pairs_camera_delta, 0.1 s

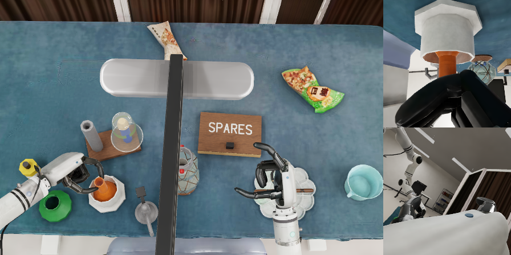R 122 92 982, -89 -29 -34, 35 -93 -13, 98, tips -2 74 140, -10 162 144, -18 70 92, -34 75 80, -51 77 69. L -241 145 1149, 81 49 33, 35 -85 39, 24, tips -2 98 117, 17 122 145, 20 69 88, 37 74 78, 53 77 69. Camera 1209, 0 -42 -91

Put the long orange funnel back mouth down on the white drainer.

R: position x=+0 y=+0 z=+0 rotation rx=-0.1 ry=+0.0 rz=+0.0 grip=+6 thumb thumb_x=+0 thumb_y=+0 thumb_z=+0 index index_x=+0 index_y=+0 index_z=+0 | L: position x=+1 y=+1 z=+0 grip=+21 thumb thumb_x=+0 thumb_y=+0 thumb_z=+1 index index_x=+0 index_y=+1 index_z=+0
